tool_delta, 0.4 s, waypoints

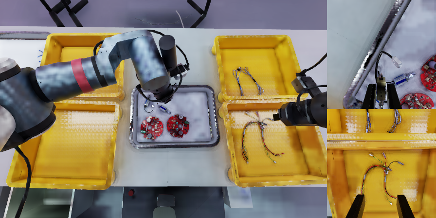R 394 461 111, -1 99 10, 100 1 2, 45. L 0 534 230, 14 98 11, 51 3 -86, 13. Camera 611, 1 96 29, 100 -1 0

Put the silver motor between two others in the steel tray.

L524537550500501503487
